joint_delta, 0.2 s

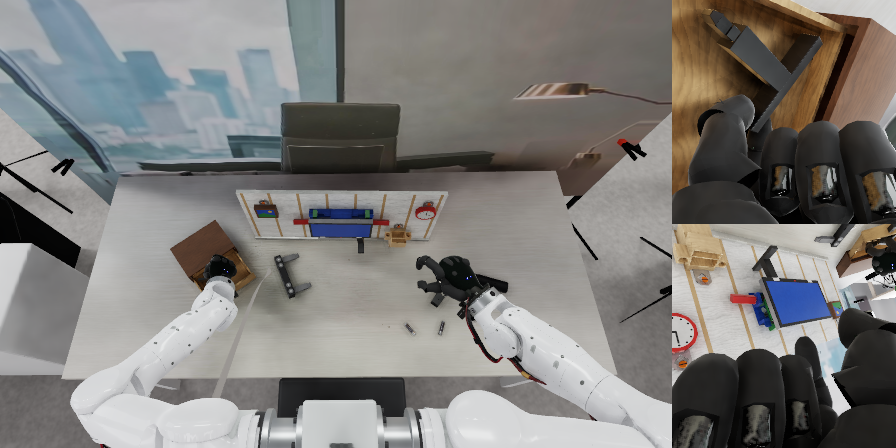R joints -27 7 -14 -124 -10 -12 -32, 358 -206 279, 7 85 -52, -99 -1 -15, 26, tips -19 -130 192, -9 -162 192, -19 -118 105, -9 -115 98, 5 -116 88. L joints -112 31 152 -91 69 21 -24, 459 365 17, 2 21 -98, 99 14 5, 5, tips -9 149 193, -7 157 186, -13 122 113, 1 121 103, 13 122 91. Camera 22 -5 1233, 45 1 -89, -2 -100 -2

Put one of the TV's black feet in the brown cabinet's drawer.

R500500500500500500500502i500500500 L498498499499496493499495t499500500i500500500r500500500l500500500
